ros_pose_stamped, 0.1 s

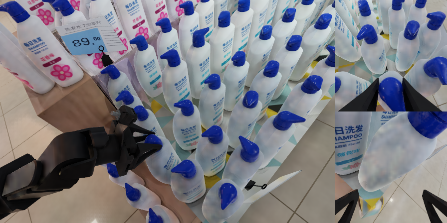R 444 -229 135, 80 0 -60, 29 -87 39, 99. L 540 -28 243, 65 -45 -62, -57 -82 0, 36. Camera 440 -205 597, 43 42 -80, 46 -86 -21
right_pose: {position: {x: 0.4438, y: -0.2286, z: 0.1348}, orientation: {x: 0.866, y: 0.227, z: 0.431, w: 0.114}}
right_gripper: {position: 0.0993}
left_pose: {position: {x: 0.5401, y: -0.0275, z: 0.2434}, orientation: {x: 0.858, y: -0.269, z: 0.418, w: 0.132}}
left_gripper: {position: 0.0355}

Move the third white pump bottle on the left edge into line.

left_pose: {position: {x: 0.5489, y: -0.0171, z: 0.2436}, orientation: {x: 0.857, y: -0.271, z: 0.418, w: 0.134}}
left_gripper: {position: 0.0000}
